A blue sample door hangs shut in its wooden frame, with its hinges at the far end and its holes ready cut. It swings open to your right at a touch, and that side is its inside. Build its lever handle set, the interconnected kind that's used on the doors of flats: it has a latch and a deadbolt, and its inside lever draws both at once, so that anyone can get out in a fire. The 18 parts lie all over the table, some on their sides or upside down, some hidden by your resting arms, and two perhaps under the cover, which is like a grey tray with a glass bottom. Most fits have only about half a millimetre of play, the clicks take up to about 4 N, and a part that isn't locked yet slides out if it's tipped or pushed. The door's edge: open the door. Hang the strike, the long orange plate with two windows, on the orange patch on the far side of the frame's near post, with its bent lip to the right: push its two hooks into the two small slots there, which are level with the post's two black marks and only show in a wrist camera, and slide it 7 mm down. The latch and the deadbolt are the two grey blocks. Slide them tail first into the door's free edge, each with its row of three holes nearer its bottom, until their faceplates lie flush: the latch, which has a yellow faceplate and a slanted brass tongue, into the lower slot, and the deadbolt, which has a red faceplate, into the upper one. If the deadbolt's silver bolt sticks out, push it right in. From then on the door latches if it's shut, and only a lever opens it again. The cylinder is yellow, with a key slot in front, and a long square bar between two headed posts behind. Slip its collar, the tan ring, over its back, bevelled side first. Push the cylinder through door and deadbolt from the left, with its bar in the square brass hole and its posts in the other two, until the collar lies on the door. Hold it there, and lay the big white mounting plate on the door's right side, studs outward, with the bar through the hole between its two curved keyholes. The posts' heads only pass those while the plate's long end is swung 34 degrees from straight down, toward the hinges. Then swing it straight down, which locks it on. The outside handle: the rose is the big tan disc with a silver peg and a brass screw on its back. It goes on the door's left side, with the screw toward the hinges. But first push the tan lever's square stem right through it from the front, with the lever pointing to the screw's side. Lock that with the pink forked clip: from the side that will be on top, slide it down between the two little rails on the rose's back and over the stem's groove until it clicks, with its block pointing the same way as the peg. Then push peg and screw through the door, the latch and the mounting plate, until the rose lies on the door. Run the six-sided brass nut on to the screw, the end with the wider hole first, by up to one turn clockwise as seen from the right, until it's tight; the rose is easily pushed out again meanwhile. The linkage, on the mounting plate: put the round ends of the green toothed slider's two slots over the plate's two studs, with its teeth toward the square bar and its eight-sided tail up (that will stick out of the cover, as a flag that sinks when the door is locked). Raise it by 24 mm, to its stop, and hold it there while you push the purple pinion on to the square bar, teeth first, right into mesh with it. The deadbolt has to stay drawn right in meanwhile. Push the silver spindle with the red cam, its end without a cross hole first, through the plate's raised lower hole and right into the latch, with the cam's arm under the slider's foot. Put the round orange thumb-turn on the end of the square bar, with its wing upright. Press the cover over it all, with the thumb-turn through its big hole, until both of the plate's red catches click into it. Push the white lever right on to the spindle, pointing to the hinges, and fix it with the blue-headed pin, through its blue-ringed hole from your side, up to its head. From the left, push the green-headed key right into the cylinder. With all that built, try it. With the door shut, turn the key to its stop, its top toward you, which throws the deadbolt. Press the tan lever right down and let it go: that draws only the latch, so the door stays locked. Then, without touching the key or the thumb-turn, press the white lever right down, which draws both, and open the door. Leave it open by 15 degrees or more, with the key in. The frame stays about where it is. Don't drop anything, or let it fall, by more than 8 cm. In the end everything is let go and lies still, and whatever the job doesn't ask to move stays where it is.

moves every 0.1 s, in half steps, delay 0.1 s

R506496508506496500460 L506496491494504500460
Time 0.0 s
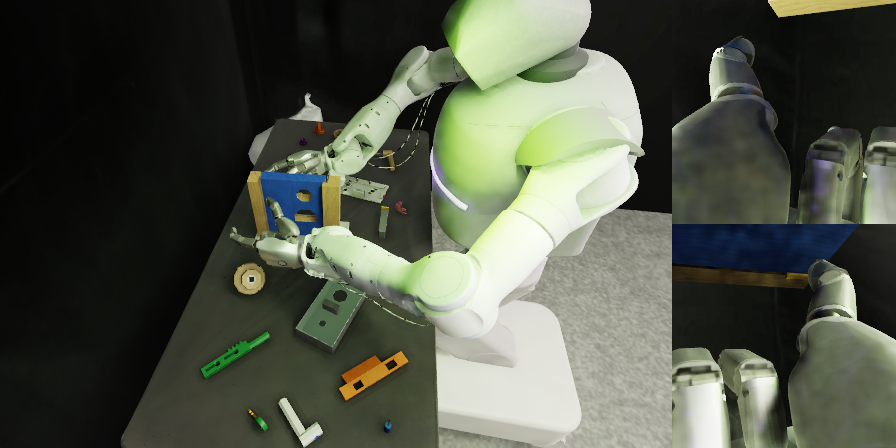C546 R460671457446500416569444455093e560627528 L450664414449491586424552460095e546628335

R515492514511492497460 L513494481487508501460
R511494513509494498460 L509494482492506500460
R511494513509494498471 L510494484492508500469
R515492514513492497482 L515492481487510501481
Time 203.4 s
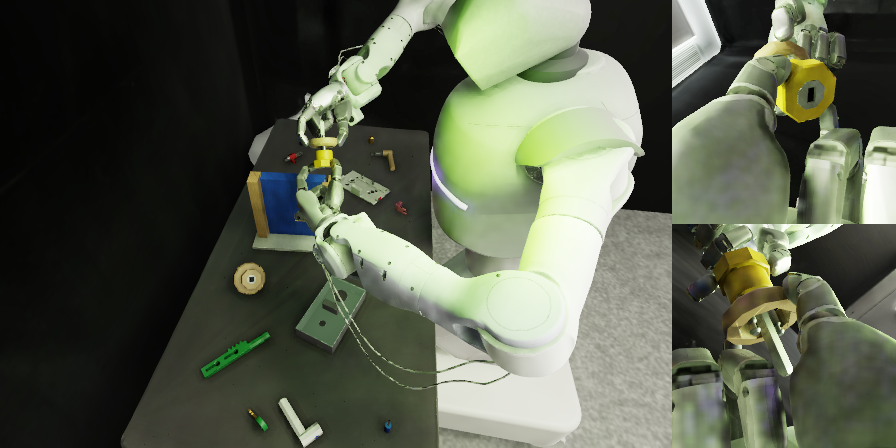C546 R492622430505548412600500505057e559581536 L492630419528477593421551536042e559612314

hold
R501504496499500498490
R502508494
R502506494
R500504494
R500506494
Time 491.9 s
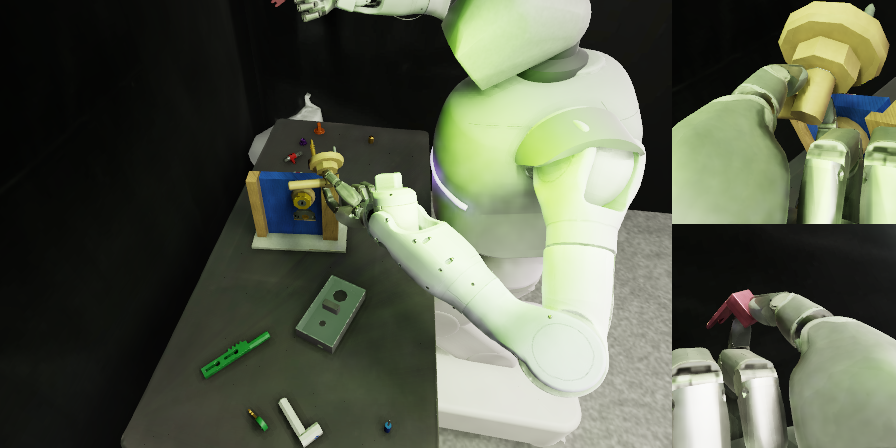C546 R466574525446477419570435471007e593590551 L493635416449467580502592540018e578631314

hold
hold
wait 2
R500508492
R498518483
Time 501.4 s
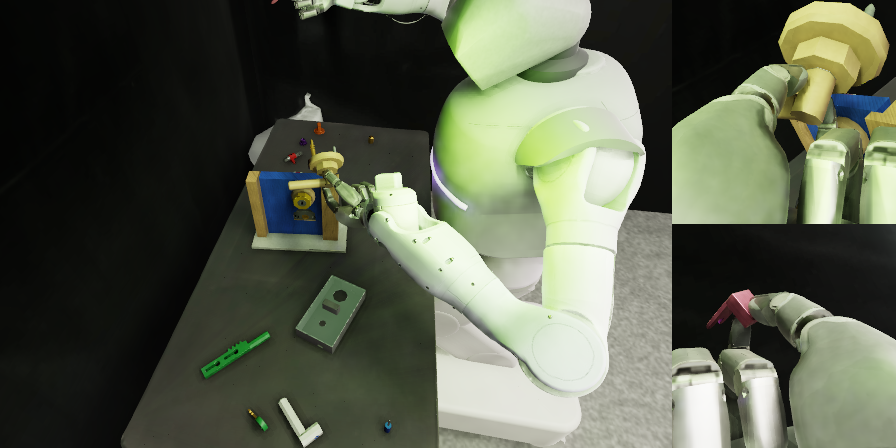C546 R465571517446476419570435472007e591590551 L493635416449467580502592540018e578631314

R497526487
R497526487
R497526487
R497526487
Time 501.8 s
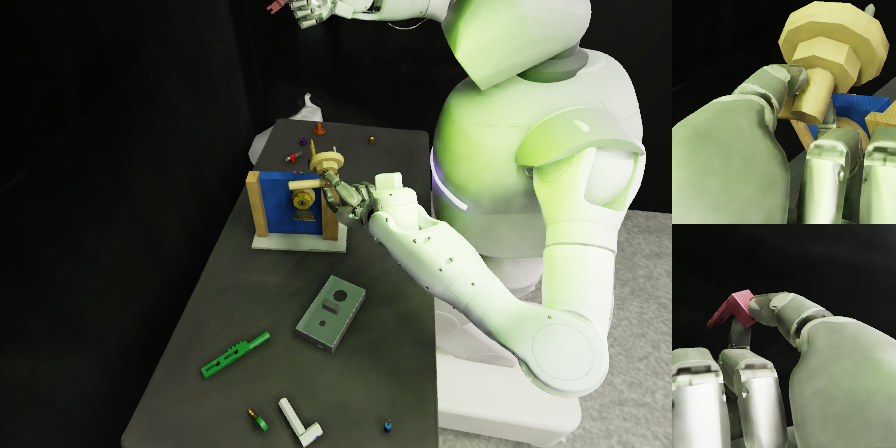C546 R465576514446476419570435472007e591590551 L493635416449467580502592540018e578631314

R499524489
R499524489
R497526487
R497526487
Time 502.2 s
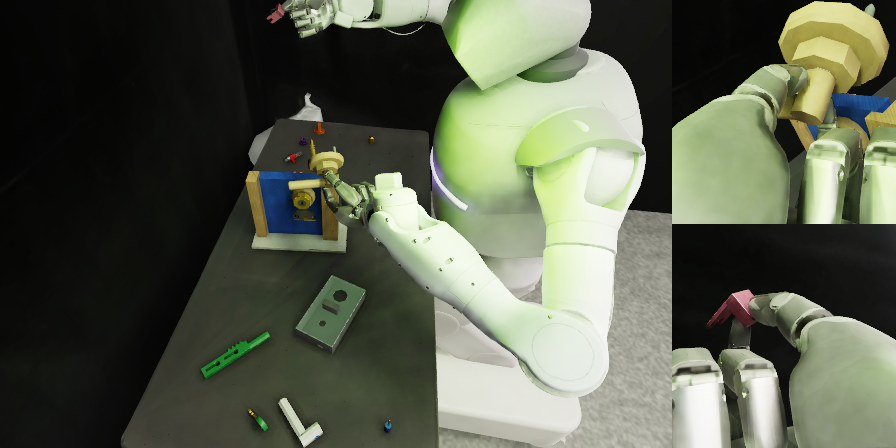C546 R464580511446476419570435472007e590591551 L493635416449467580502592540018e578631314

R497526487
R497526487
R499524487
R499524487
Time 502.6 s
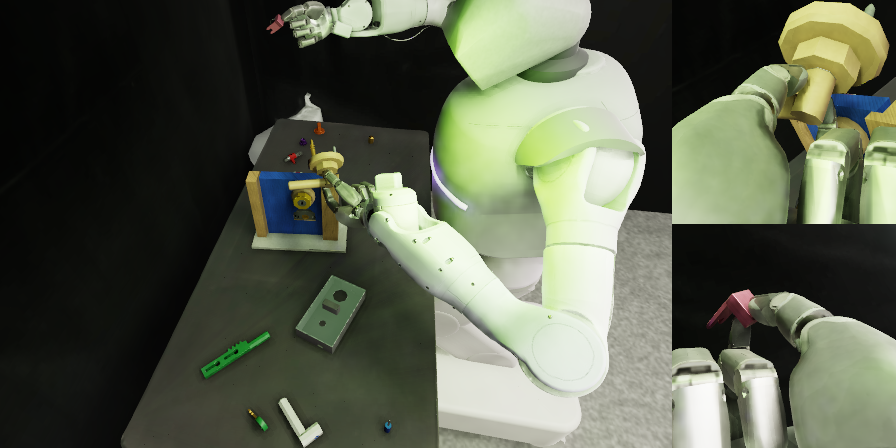C546 R464586509446476419570435472007e589591550 L493635416449467580502592540018e578631314

R497526487
R497526487
R497526487
R498526485
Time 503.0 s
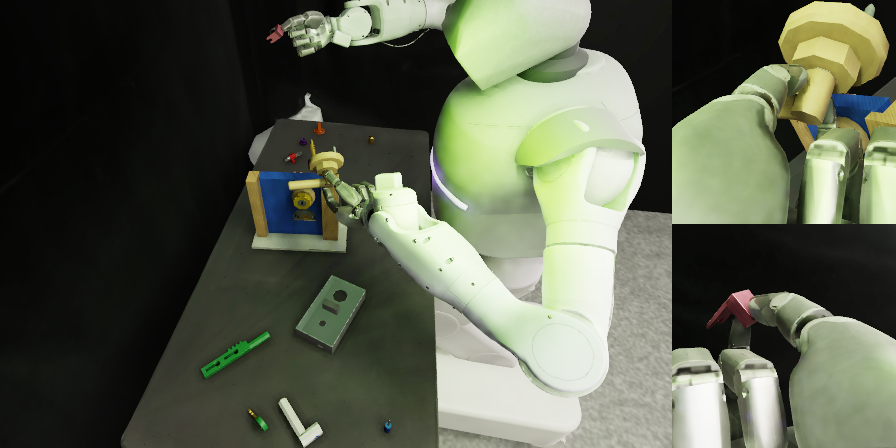C546 R463590506446476419570435472007e588592550 L493635416449467580502592540018e578631314

R499524487
R498520485
R497520481
R497520479
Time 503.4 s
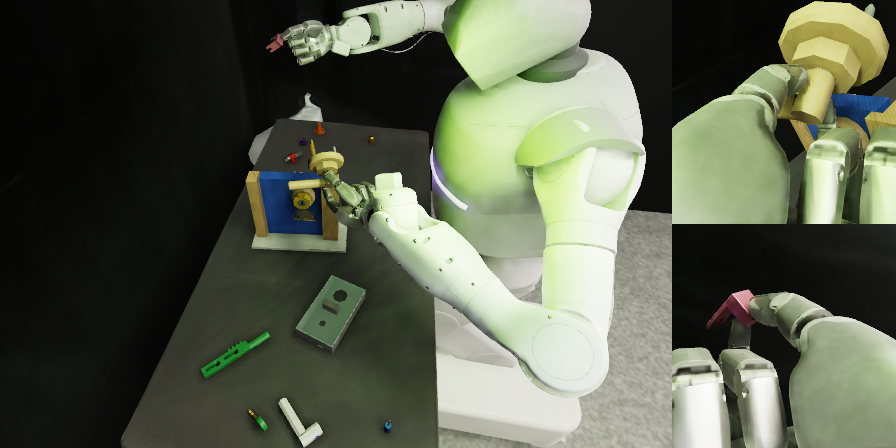C546 R463595503446476419570435472007e587592550 L493635416449467580502592540018e578631314

R498516485
R498496493
R499478498
R501470498
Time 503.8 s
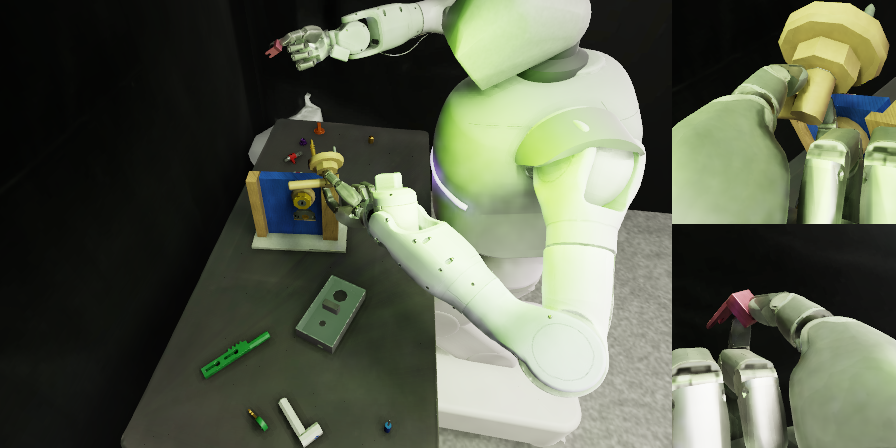C546 R463597501446477419570435472007e586592550 L493635416449467580502592540018e578631314

R500472500
R499472502
R500476500
R500476500
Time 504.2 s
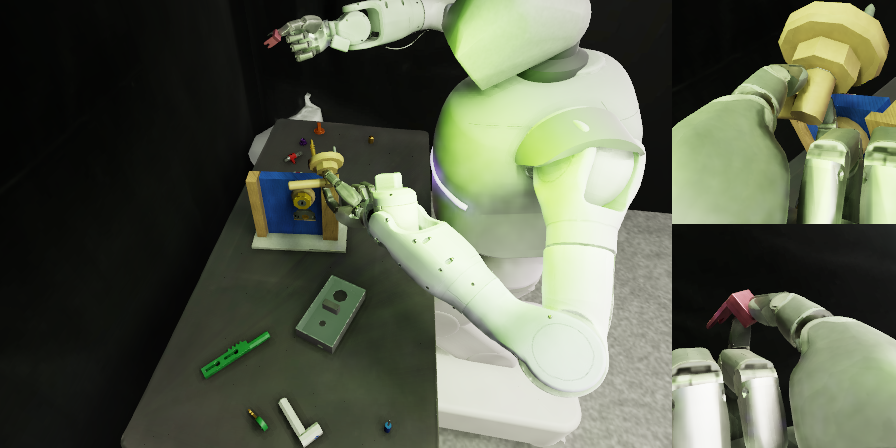C546 R462590500446477419570435472007e586591550 L493635416449467580502592540018e578631314

R500474500
R499472502
R499472502
R500472500
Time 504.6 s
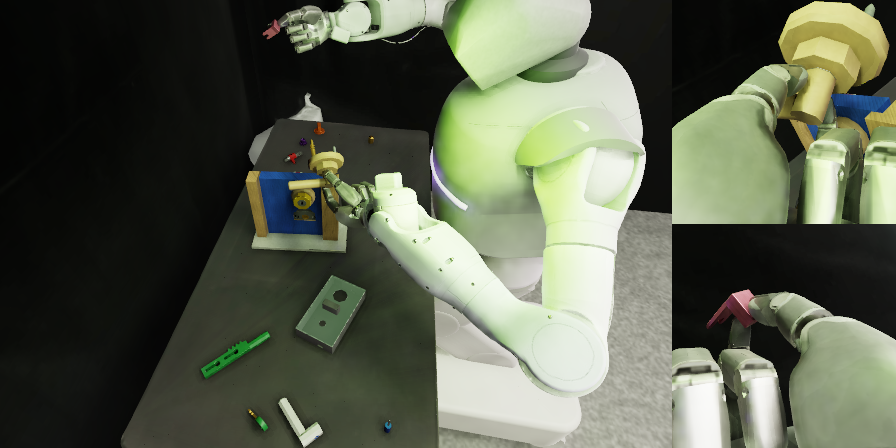C546 R462584500446477419570435472007e586590550 L493635416449467580502592540018e578631314

R500476500
R500476500
R500474500
R500472500
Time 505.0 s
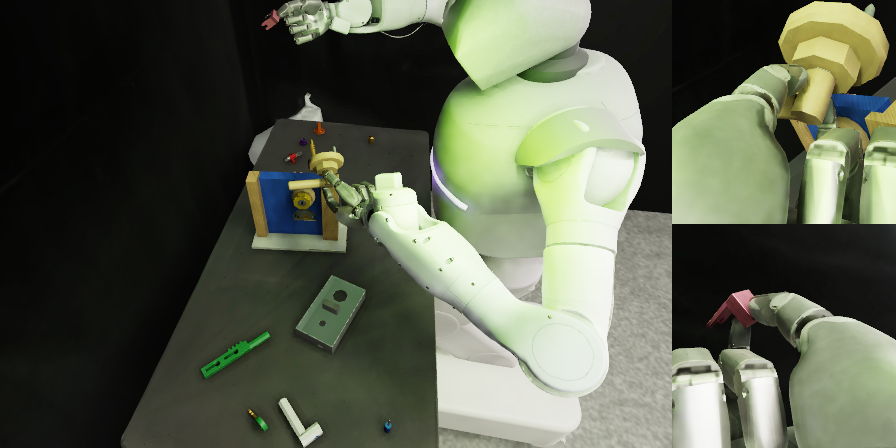C546 R463579500446477419570435472007e586589550 L493635416449467580502592540018e578631314

R500472500
R500470500
R500476500e496506499
R500476500e496506499
